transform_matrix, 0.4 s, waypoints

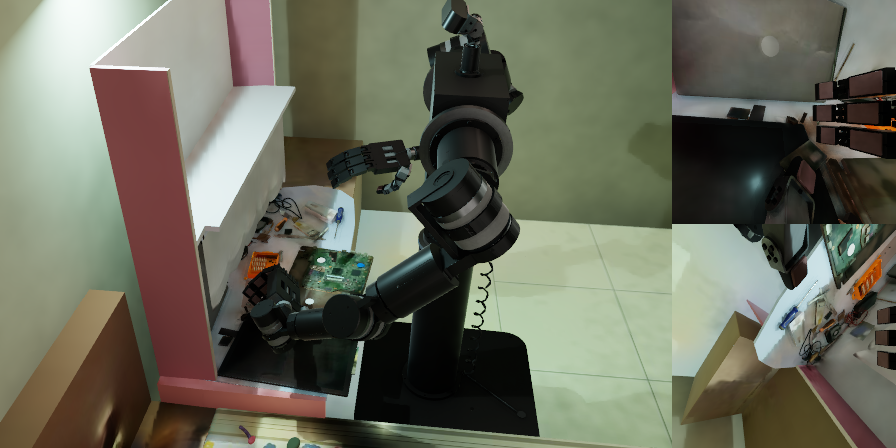R 274 -423 177, 31 67 -67, 94 -34 9, 117, tips -36 86 166, 67 209 226, 63 236 201, 63 256 169. L 533 135 30, -11 -44 -89, -77 61 -20, 51, tips -23 -99 154, -24 -151 165, -34 -171 140, -33 -190 112. Camera 117 1550 1361, 12 -82 -56, -99 -14 0
right matrix: 0.163 0.937 0.309 0.274 0.659 -0.337 0.673 -0.423 0.735 0.094 -0.672 0.177; gripper: 0.117; thumb: -0.036 0.086 0.166; index: 0.067 0.209 0.226; middle: 0.063 0.236 0.201; ring: 0.063 0.256 0.169
left matrix: -0.629 -0.770 -0.108 0.533 -0.666 0.606 -0.435 0.135 0.401 -0.202 -0.894 0.030; gripper: 0.051; thumb: -0.023 -0.099 0.154; index: -0.024 -0.151 0.165; middle: -0.034 -0.171 0.140; ring: -0.033 -0.190 0.112

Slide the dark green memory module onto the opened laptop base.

right matrix: 0.162 0.937 0.310 0.274 0.659 -0.336 0.673 -0.423 0.734 0.095 -0.672 0.177; thumb: -0.035 0.086 0.165
left matrix: -0.631 -0.770 -0.098 0.535 -0.667 0.602 -0.440 0.138 0.397 -0.212 -0.893 0.030; gripper: 0.050; thumb: -0.023 -0.099 0.155; index: -0.024 -0.152 0.165; ring: -0.033 -0.189 0.112
